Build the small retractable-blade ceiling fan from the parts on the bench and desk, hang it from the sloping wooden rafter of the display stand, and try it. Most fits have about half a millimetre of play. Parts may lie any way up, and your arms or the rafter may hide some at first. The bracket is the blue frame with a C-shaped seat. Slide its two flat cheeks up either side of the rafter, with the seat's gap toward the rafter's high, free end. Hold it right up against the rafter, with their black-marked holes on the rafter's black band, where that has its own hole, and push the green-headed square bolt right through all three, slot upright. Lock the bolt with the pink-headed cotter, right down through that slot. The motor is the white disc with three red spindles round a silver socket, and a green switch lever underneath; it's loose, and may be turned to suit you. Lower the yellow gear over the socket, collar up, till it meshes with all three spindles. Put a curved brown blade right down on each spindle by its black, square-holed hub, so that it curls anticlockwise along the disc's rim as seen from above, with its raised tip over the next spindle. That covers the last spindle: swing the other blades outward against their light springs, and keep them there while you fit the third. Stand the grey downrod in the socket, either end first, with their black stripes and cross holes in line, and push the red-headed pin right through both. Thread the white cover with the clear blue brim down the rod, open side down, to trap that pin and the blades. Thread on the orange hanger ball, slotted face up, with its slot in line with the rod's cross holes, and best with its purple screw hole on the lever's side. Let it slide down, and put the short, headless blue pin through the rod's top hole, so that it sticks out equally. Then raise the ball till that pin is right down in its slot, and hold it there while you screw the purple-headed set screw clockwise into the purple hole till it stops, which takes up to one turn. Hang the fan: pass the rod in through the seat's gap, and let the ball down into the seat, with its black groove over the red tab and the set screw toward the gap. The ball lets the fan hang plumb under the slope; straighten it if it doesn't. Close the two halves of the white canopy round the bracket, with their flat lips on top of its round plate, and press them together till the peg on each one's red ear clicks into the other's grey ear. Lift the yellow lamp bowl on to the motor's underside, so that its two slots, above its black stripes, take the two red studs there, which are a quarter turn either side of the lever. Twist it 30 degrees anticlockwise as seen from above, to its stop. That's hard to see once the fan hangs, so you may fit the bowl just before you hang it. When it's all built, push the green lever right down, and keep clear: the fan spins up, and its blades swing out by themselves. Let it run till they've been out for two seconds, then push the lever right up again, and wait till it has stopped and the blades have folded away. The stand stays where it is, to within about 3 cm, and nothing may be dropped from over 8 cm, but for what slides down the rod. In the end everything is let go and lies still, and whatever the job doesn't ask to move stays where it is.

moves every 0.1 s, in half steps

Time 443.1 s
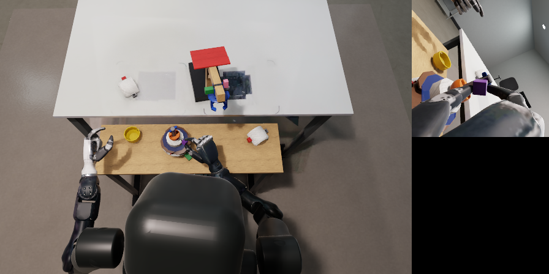C568 R479748347413506549517410541016e556756277 L408737352571485569429482568034e392751244

L561488523493530518507
L563486523491534522508
L557484523493534524506
L553488523495534524508
